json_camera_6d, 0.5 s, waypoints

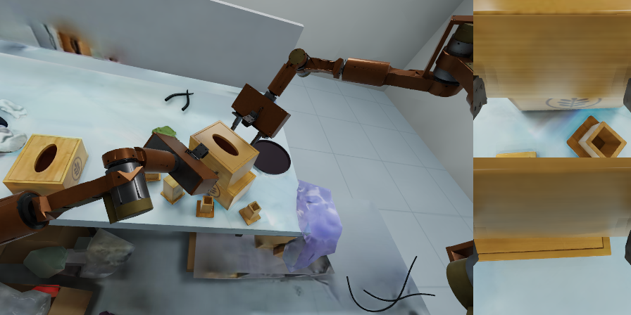R 9 -54 697, -56 78 28, -73 -63 28, 70. L -88 20 604, 30 6 95, 73 63 -28, 70. Base. Head -27 53. Camera 642, 25 -63 -74
{"right": {"position": [0.009, -0.054, 0.697], "rotation": [-0.394, 0.046, -0.918, -0.728, -0.625, 0.281], "gripper": 0.070}, "left": {"position": [-0.088, 0.020, 0.604], "rotation": [0.614, -0.775, -0.146, 0.728, 0.628, -0.275], "gripper": 0.070}, "base": [0.000, 0.000, 0.000], "head": [-0.476, 0.919]}

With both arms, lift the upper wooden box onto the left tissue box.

{"right": {"position": [-0.105, -0.056, 0.661], "rotation": [-0.480, -0.042, -0.876, -0.621, -0.690, 0.373], "gripper": 0.070}, "left": {"position": [-0.218, 0.002, 0.575], "rotation": [0.683, -0.708, -0.181, 0.621, 0.693, -0.367], "gripper": 0.070}, "base": [0.000, 0.000, 0.001], "head": [-0.475, 0.919]}
